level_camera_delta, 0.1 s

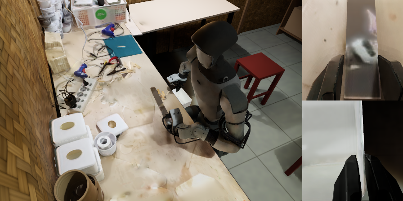R 161 917 950, -23 97 -11, -39 1 92, 6. L 101 845 627, -24 66 71, 95 3 30, 32. Camera 855, 0 73 68, 100 0 0

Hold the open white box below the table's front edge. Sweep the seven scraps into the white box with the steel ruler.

R500500500500500500494 L532502516498509497468
